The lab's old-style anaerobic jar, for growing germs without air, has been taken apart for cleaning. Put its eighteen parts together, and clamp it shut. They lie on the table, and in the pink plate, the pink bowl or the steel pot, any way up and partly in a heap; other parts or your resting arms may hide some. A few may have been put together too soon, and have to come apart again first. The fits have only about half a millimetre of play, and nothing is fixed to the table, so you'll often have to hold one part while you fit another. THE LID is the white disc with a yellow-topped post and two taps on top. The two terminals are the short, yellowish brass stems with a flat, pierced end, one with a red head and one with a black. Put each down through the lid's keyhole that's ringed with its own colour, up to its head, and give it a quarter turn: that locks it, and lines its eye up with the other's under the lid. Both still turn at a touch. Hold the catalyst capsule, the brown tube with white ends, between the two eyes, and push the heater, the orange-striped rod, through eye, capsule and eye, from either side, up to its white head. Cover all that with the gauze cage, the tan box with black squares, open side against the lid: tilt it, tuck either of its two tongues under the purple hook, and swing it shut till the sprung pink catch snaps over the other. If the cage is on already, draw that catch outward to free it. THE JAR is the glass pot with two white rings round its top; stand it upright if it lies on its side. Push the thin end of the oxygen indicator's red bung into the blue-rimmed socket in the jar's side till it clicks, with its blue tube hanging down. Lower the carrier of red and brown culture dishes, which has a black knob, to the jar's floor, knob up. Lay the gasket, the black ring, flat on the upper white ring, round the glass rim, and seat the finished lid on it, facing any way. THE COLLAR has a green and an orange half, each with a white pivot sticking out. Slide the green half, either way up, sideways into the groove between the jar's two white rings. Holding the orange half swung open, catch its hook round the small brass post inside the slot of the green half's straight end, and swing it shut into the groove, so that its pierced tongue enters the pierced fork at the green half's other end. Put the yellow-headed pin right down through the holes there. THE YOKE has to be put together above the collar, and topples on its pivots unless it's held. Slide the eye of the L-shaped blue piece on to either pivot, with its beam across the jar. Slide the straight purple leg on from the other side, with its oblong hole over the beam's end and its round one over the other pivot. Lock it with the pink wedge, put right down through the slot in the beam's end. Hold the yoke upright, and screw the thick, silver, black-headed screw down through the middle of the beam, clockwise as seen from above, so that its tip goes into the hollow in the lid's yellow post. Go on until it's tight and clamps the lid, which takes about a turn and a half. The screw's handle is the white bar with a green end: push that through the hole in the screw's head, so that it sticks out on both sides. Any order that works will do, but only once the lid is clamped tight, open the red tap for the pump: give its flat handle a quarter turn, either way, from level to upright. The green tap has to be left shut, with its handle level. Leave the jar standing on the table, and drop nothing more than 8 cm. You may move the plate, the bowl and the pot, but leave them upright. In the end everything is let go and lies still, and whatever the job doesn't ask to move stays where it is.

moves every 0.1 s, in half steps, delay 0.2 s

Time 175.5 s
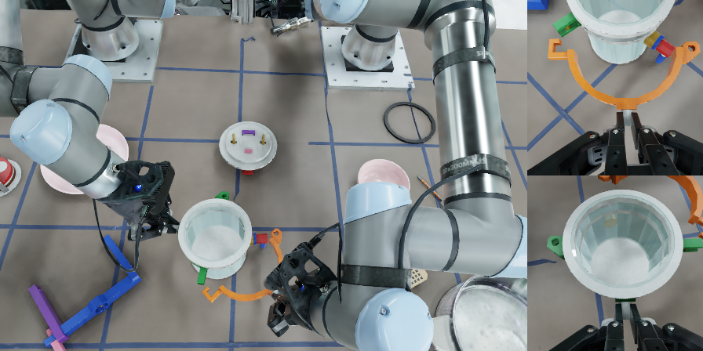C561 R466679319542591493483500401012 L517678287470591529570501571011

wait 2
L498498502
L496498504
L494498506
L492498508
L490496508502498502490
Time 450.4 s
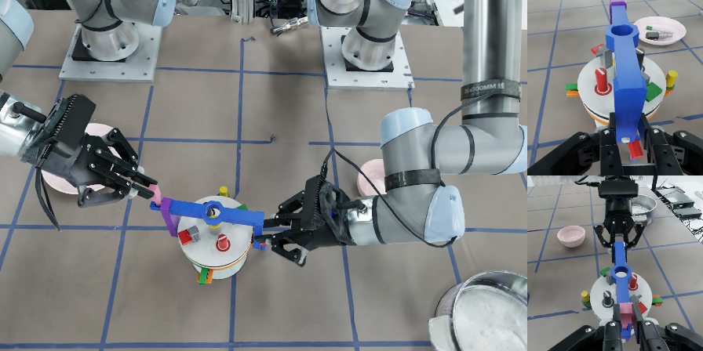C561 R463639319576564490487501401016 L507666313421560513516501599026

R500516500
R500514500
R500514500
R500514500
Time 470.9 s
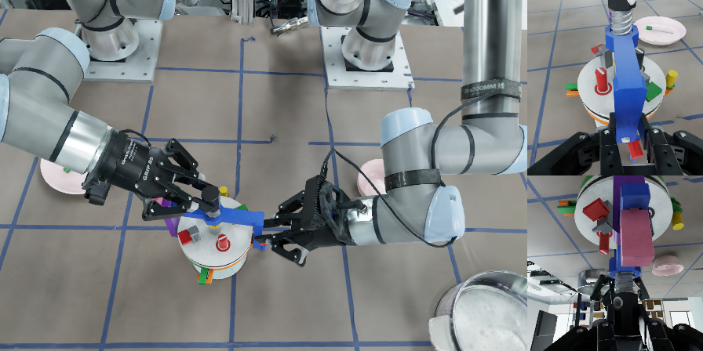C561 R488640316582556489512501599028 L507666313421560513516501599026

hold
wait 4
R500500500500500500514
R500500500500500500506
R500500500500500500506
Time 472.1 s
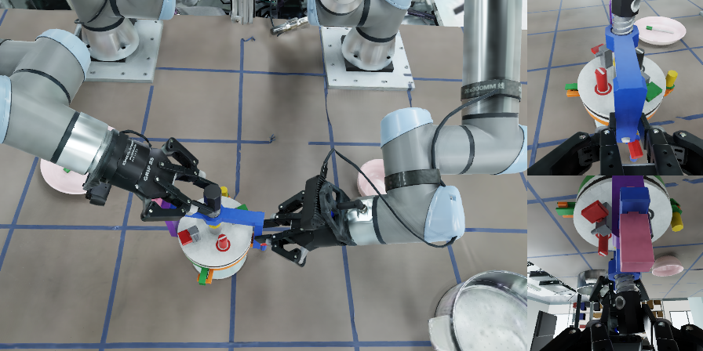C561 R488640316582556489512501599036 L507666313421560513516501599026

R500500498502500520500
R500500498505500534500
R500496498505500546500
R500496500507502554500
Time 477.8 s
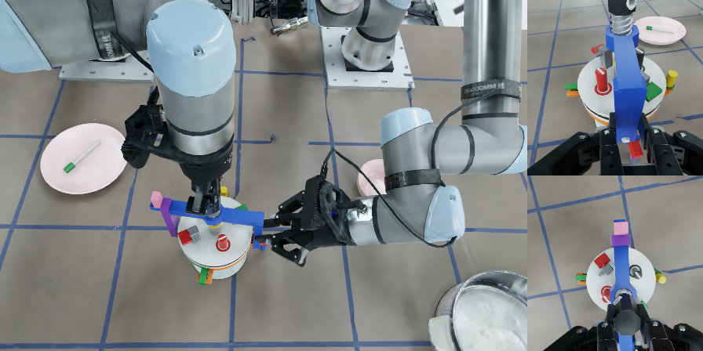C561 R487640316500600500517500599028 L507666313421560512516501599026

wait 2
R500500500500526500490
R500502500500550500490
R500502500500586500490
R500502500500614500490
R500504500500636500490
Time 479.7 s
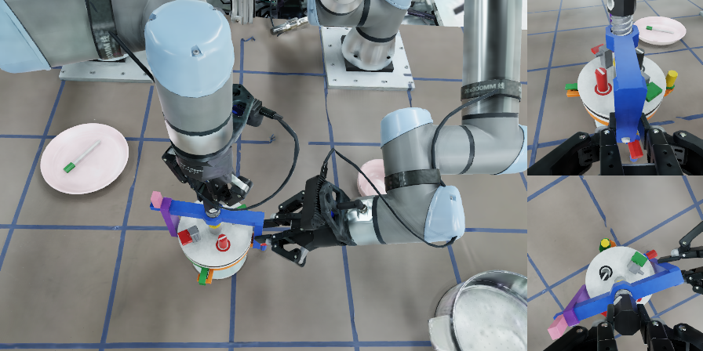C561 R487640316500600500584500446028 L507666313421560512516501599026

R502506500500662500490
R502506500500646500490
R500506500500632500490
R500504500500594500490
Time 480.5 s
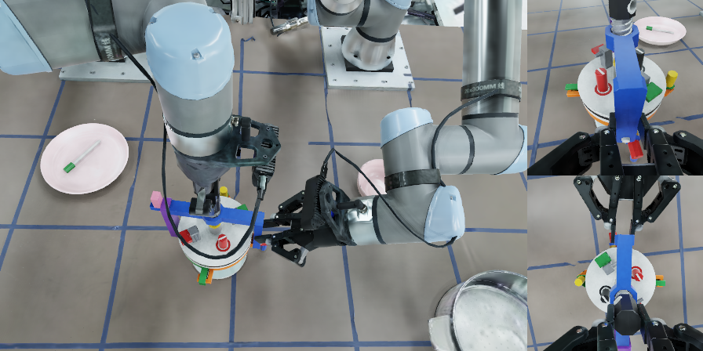C561 R487641316499600500488500401028 L507666313421560512516501599026

hold
hold
hold
hold
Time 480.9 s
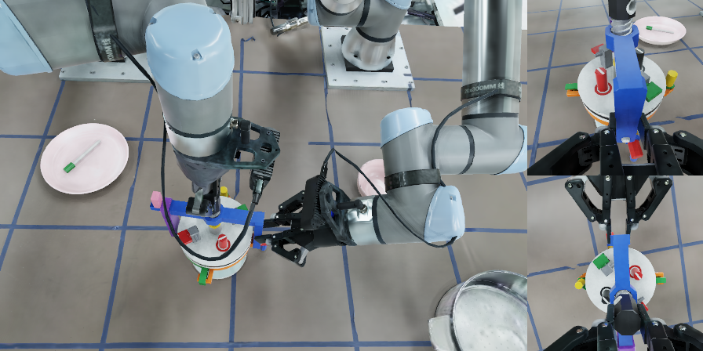C561 R487641316499600500483500401028 L507666313421560513516501599026

R500502500500524500490
R500502500500552500490
R500502500500592500490
R500502500500624500490
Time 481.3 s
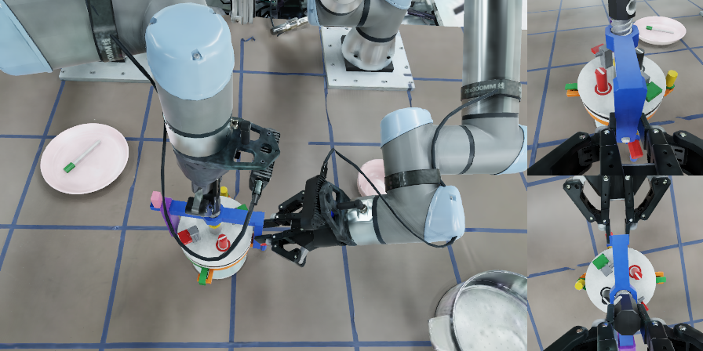C561 R487641316499600500480500402028 L507666313421560513516501599026

R500504500500648500490
R500504500500662500490
R500504500500670500490
R500504500498672500490
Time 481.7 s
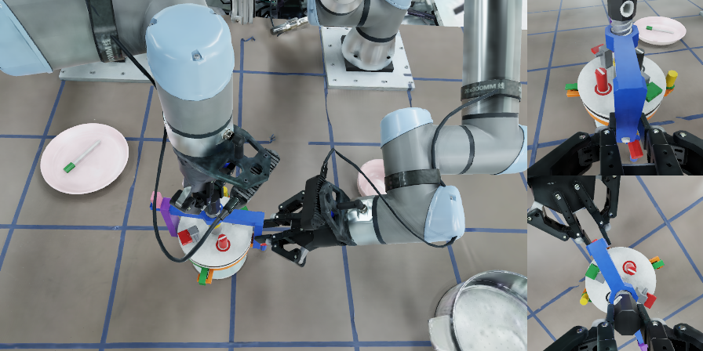C561 R487642316499600500438500421028 L507666313421560512516501599026

R500504500498674500490
R500504500498676500490
R500504500500678500490
R500502500500680500490
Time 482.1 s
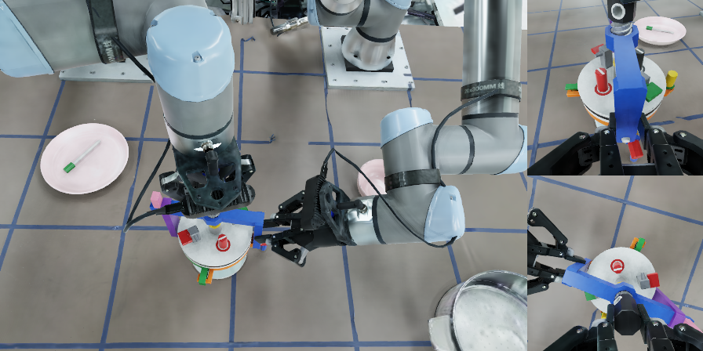C561 R487642316500600500402500480028 L507666313421560512516501599026

R500502500500682500490
R500504500500682500490
R500504500500684500490
R500502500500686500490
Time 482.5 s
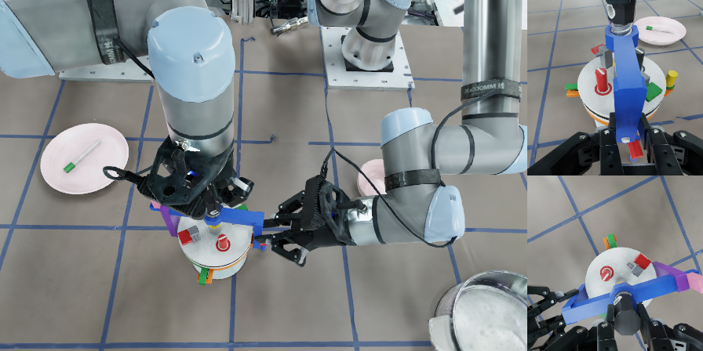C561 R487642316500600500413500549028 L507666313421560512516501599026

R500502500500688500490
R500502500500690500490
R500502500500690500490
R500502500500692500490
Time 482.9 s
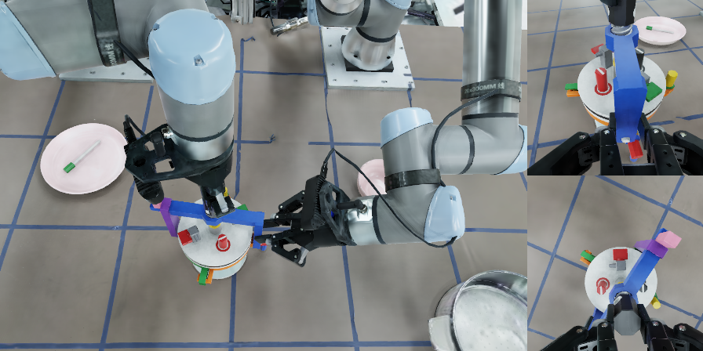C561 R487643316500600500465500594028 L507666313421560513516501599026

R500502500500694500490
R500504500500696500490
R500504500500696500490
R500504500500698500490
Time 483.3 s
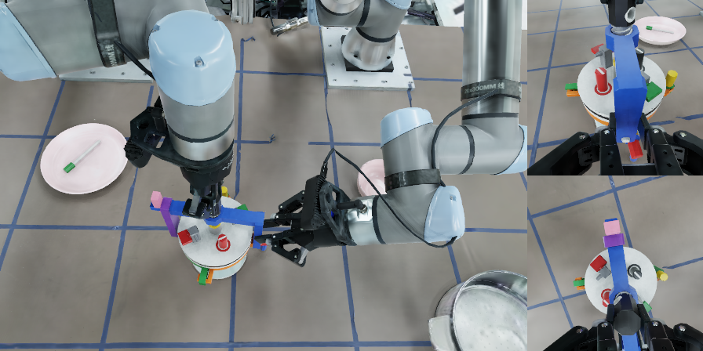C561 R487643316500600500535500594028 L507666313421560513516501599026

R500504500500700500490
R500504500500702500490
R498504500500704500490
R500504500500704500490
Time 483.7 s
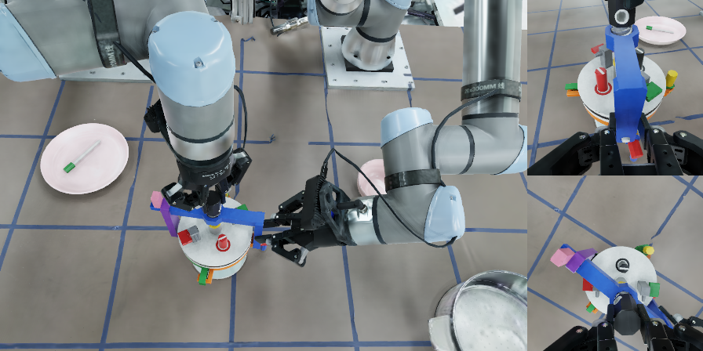C561 R487643316500600500588500548028 L507666313421560513516501599026

R500504500500706500490
R500504502500708500490
R500504502500706500490
R500504502500704500490
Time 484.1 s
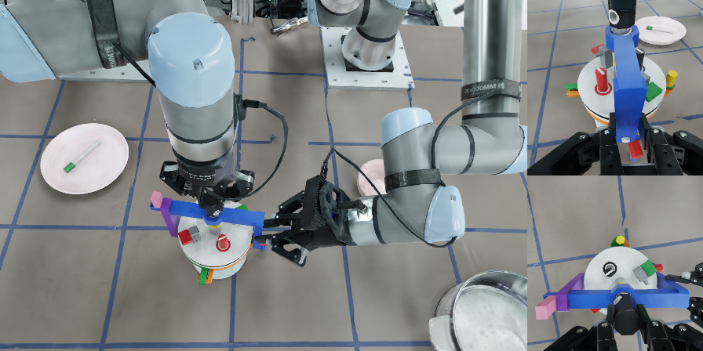C561 R487643316500600500598500479028 L507666313421560512516501599026

R500504502500686500490
R500502500500670500490
R500502502500644500490
R500502500500620500490
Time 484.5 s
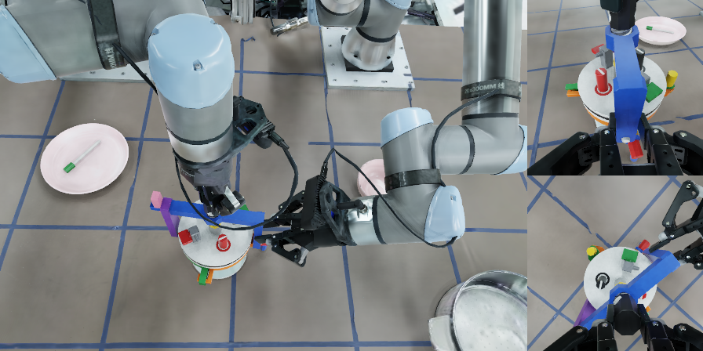C561 R487644316500600500561500421028 L507666313421560512516501599026

R500502502500596500490
R500502502500580500490
R500502502500572500490
R500502502500568500490
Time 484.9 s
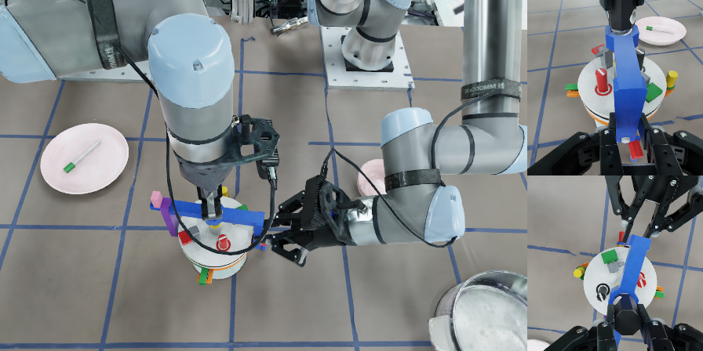C561 R487644316500600500511500401028 L507666313421560512516501599026

R500502502500566500490
R500502502500564500490
R500502502500564500490
R500502502500564500490
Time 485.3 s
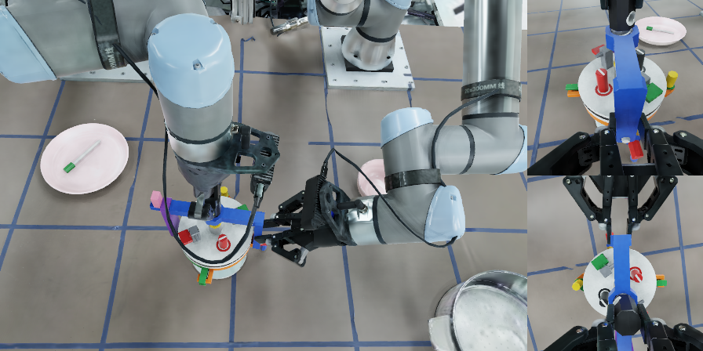C561 R487644315500600500482500402028 L507666313421560512516501599026

R500500502500564500490
R500500502500564500490
R500500502500558500490
R498500502500554500490
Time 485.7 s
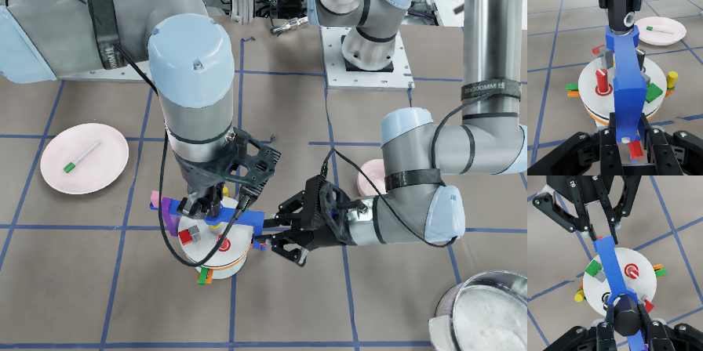C561 R487644316500600500456500410029 L507666313421560512516501599026

R498500502500538500490
R498500502500524500490
R498500502500514500490
R498500502502506500490
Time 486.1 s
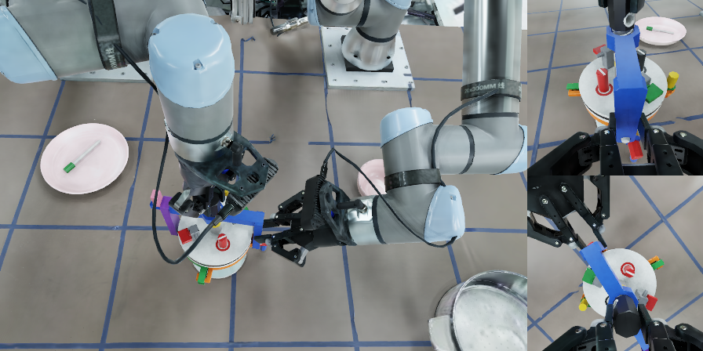C561 R487644316500600500437499422030 L507666313421560512516501599026

hold
hold
hold
hold
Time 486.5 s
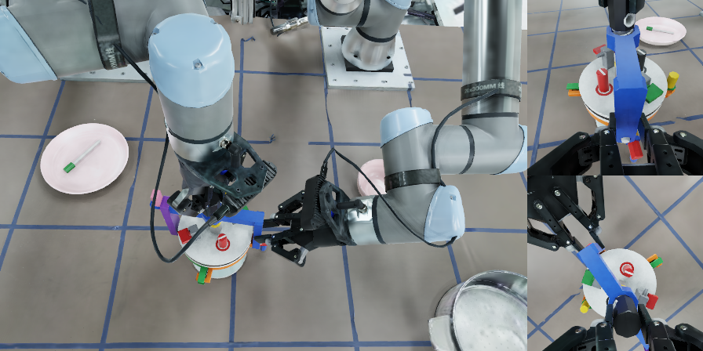C561 R487644316500600500434500425030 L507666313421560512516501599026

hold
hold
R500500500500500500514
R500500500500500500512
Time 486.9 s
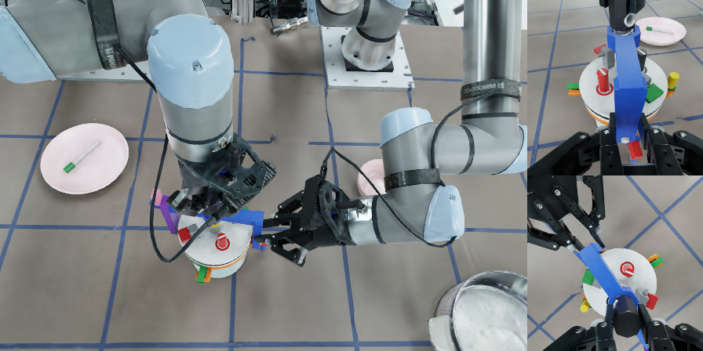C561 R487644316500600500434500425030 L507666313421560512517501599026

R500500500500500500512
R500500500500500500512
R500500500500500500512
hold
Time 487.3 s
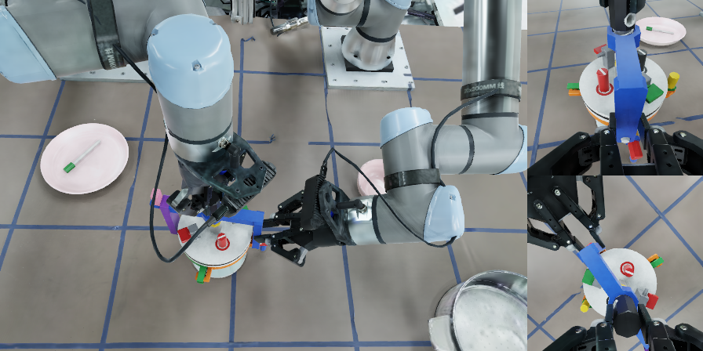C561 R487644316500600500434500425036 L507666313421560512517501599026

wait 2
R500488500
R500476500
R500466500
R500456500
R500450500
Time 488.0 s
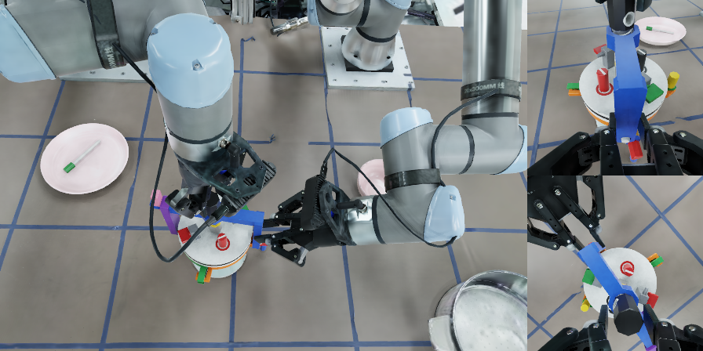C561 R487643316500600501434500425042 L507666313421560512517501599026

R500450500
R500462500
R500472500
R502482500
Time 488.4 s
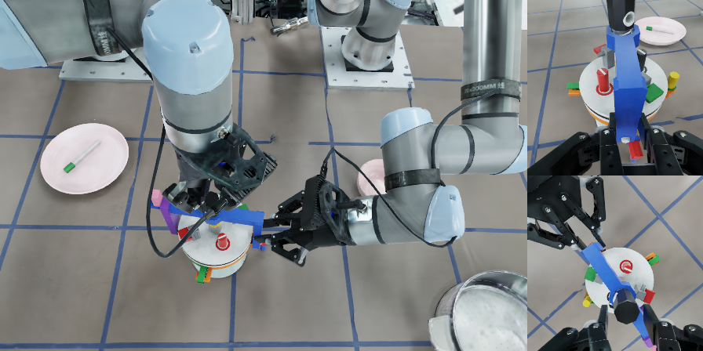C561 R487638316500600501434500425042 L507666313421560512517501599026

R502490500
R502492500
R500496500
hold
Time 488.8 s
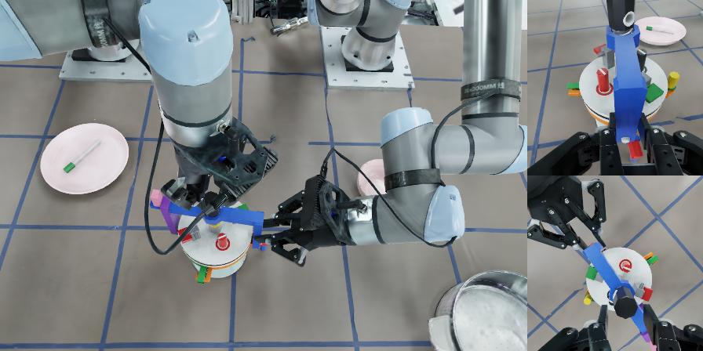C561 R487636316500600501434500425042 L507666313421560512517501599026

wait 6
R496500500500498500500
R484502500502494500500
R466502499504486500500
R442504497508478502500
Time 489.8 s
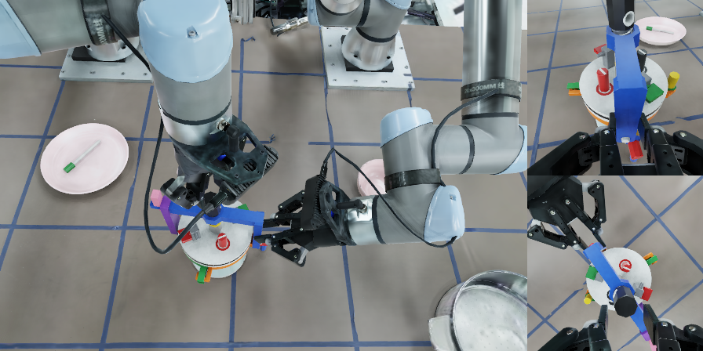C561 R487635316500600500434500425042 L507666313421560512516501599026

R420506497510468502500
R398506500514460500500
R380508502516454500500
R366508506518448498500
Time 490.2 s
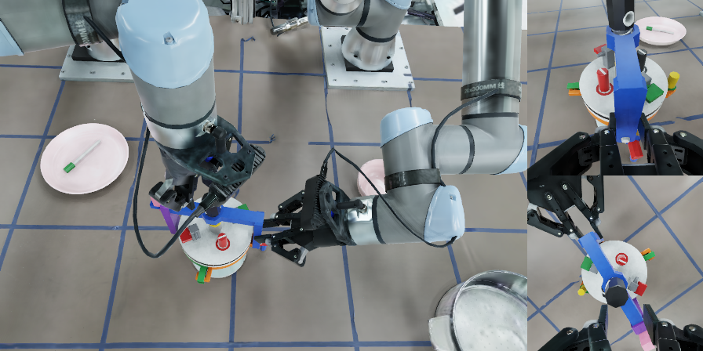C561 R481636315499600503441502420042 L507666313421560512516501599026

R356508510520444494500
R350506516522440492500
R348504522522438488500
R350504526522438486500
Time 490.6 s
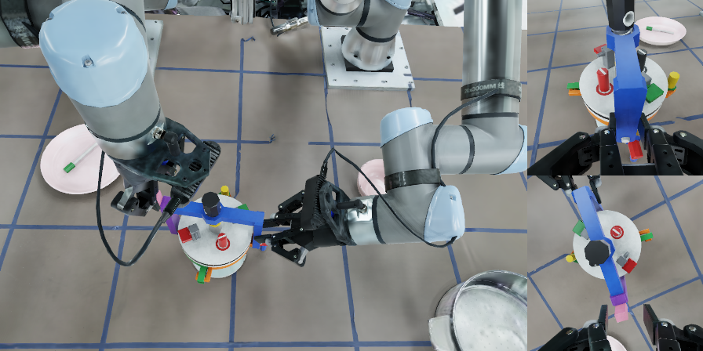C561 R466636316499600509459508409042 L507666313421560512516501599026

R354502530522438484500
R362502532520442482500
R375500534518446482500
R389500534516452482500
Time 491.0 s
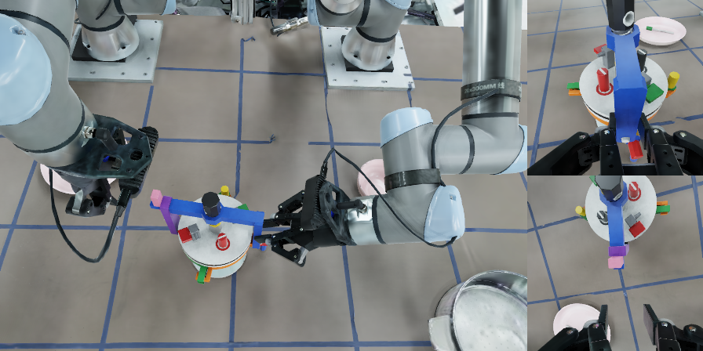C561 R448637318501598518484518403042 L507666313421560512516501599026

R404500532514458484500
R422500527512466486500
R444500521508476490500
R464500515506484492500
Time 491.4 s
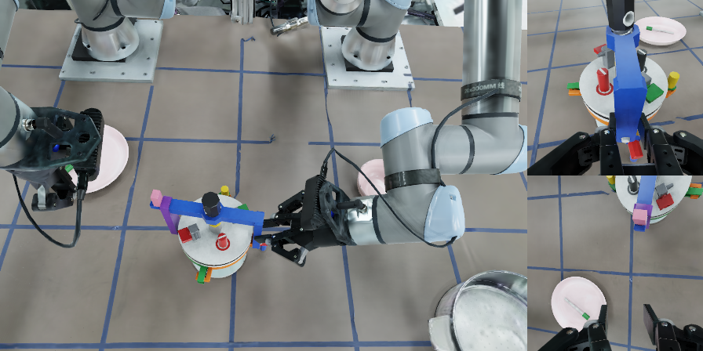C561 R435637322503597525506525403042 L507666313421560512516501599026

R478500510504492496500
R488500506
R494502504
R496502502
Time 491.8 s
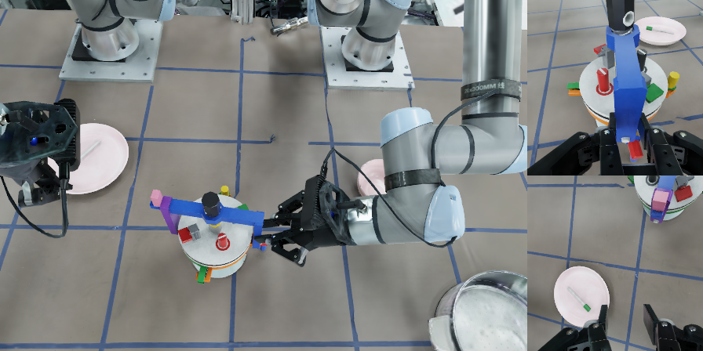C561 R429636324504596528515527405042 L507666313421560512516501599026

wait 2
R496506502500498498500
R486516504502494496500
R474532506502488494500
R456550511504480490500
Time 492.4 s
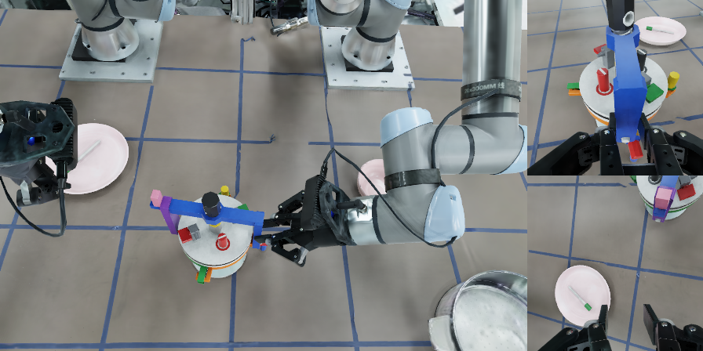C561 R429637325505596529516528405042 L507666313421560512516501599026

R440570519506472484500
R424590527508464480500
R413606539510458474500
R405620550510452470500
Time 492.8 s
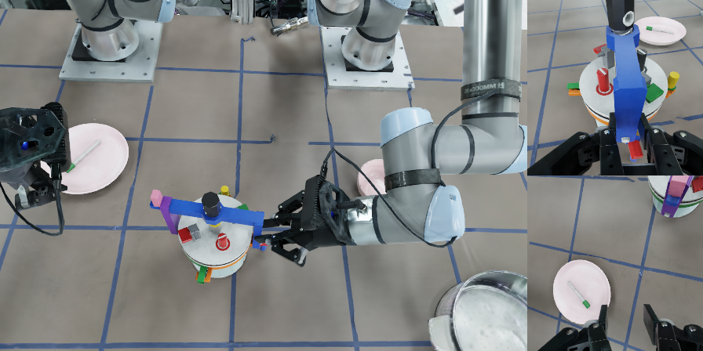C561 R424642326506595531524528407042 L507666313421560512516501599026

R401630562509448464500
R399636572507446460500
R401636582507446458500
R407634589505446456500
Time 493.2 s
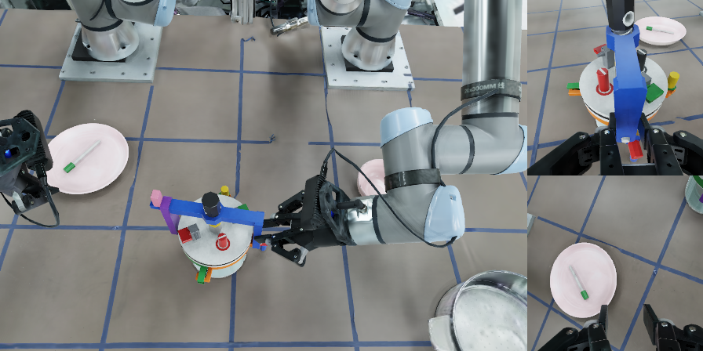C561 R413655332511593536544528415042 L507666313421560512516501599026

R416628595503448456500
R426620597501452456500
R436610597499456456500
R447596591497460460500
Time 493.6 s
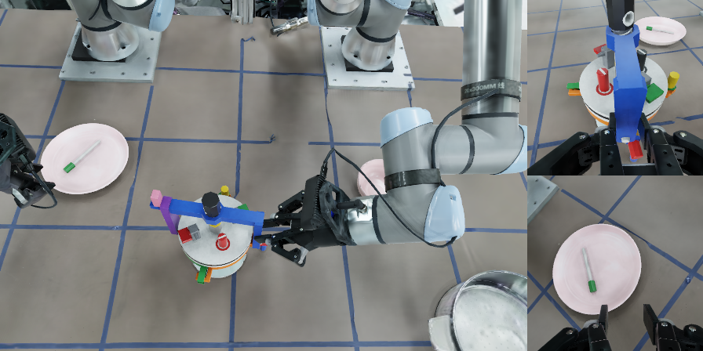C561 R401671342519589542566520428042 L507666313421560512516501599026

R457582581497466464500
R469566567496472470500
R479548550498480478500
R487530532498488486500
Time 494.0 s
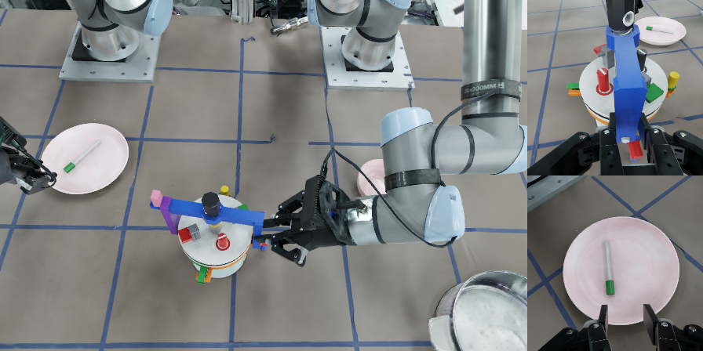C561 R394683353526585545580507440042 L507666313421560512516501599026

R492518518498494492500
R496510508
R498506504
hold
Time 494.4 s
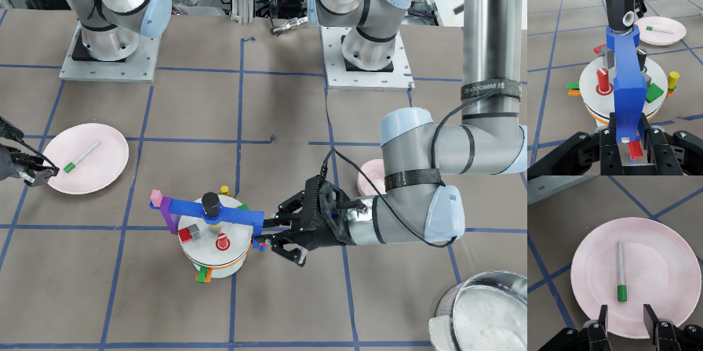C561 R392687358529584546584501446042 L507666313421560512516501599026

hold
hold
hold
hold
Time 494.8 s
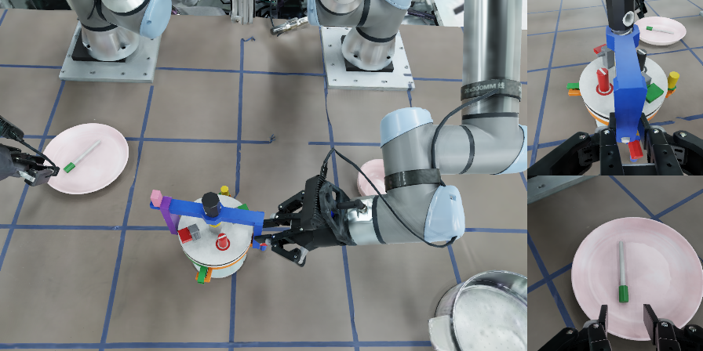C561 R392688358530584546584500446042 L507666313421560512516501599026

R504506502502500500489
R506512506502500498489
R510522512504500498489
R514532516
R512530516504500498493
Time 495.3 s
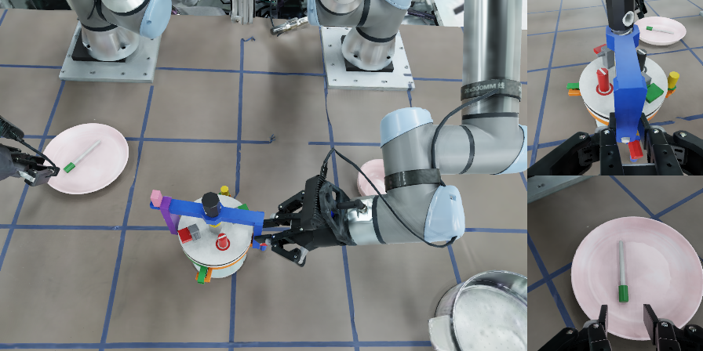C561 R392688358530584546584500446040 L507666313421560512516501599026

R514532518
R514534520
R514534520
R514536520
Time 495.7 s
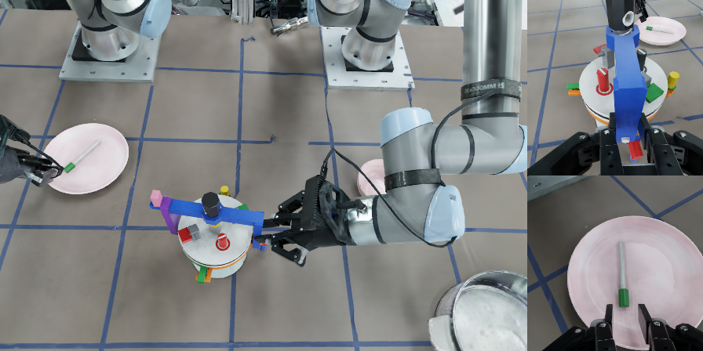C561 R394692360530583547584500446031 L507666313421560512516501599026

R514536520
R512530518
R512526516
R510522514
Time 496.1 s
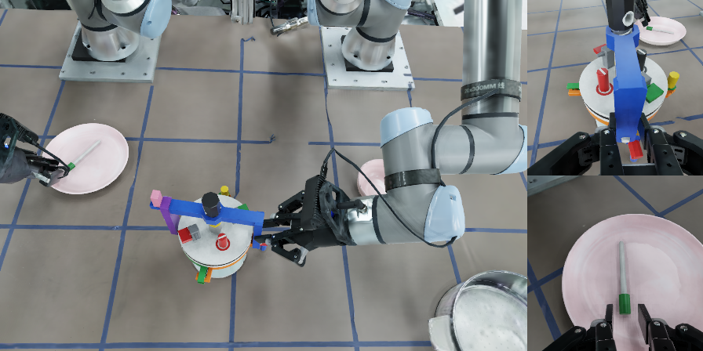C561 R395696362531583547584500446031 L507666313421560512516501599026

R508516510
R506512506
R504508504502500500470
R502504502502500500470
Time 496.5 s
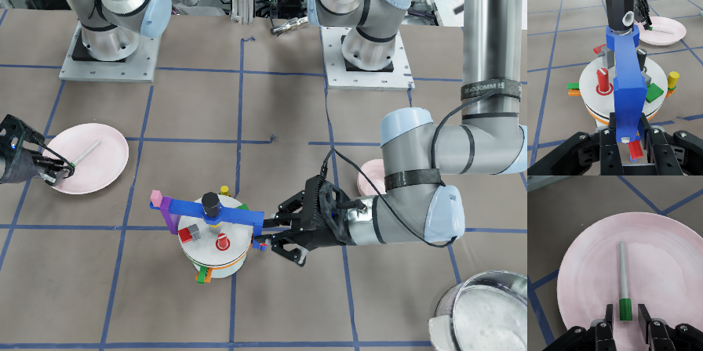C561 R396698364531583547584500446031 L507666313421560512516501599026

R502504502502500500470
hold
R502502502502498500477
R500500500500498500487
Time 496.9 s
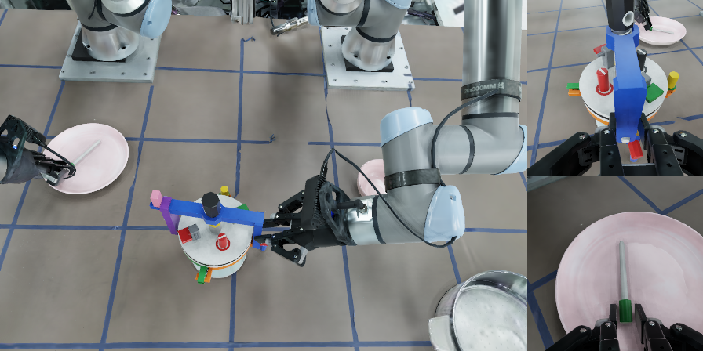C561 R396699364531582548584500446018 L507666313421560512516501599026

R500490500500500500487
R500478500500500500487
R500468500
R498456498
R498460498
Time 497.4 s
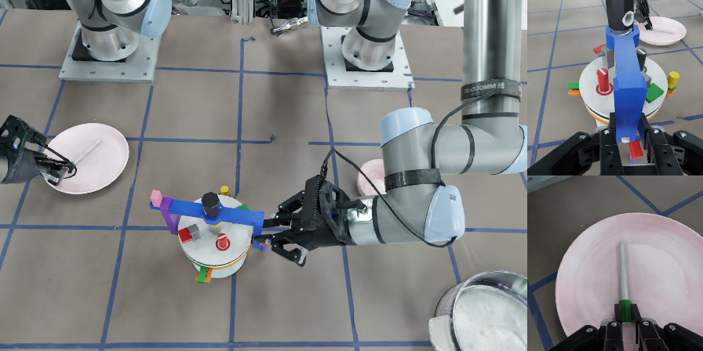C561 R397698365531582548584500446014 L507666313421560512516501599026

R498458498
R498458498
R498468498
R498476498
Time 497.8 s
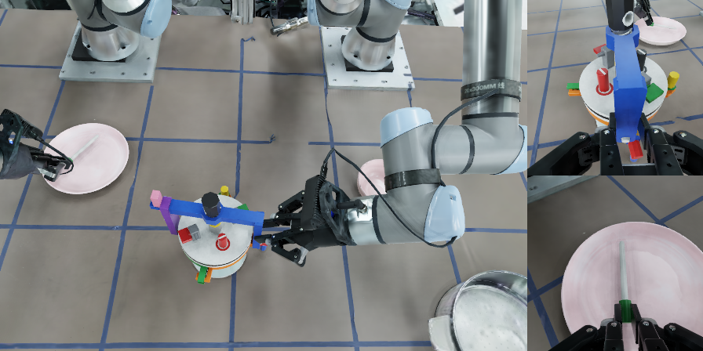C561 R397694365531582548584500446014 L507666313421560512516501599026

R498484498
R498490498
R498494498
R498496498
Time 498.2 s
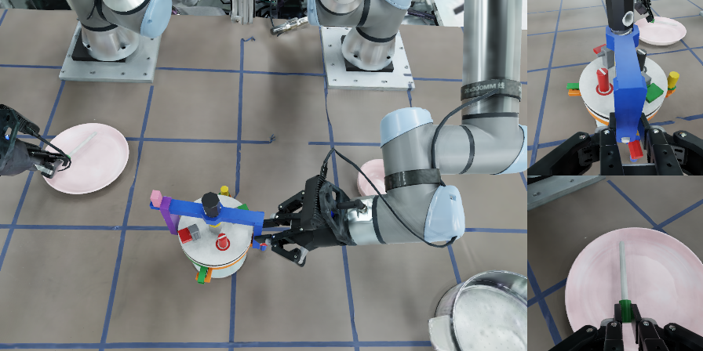C561 R397691365531582548584500446014 L507666313421560512516501599026

hold
hold
hold
hold
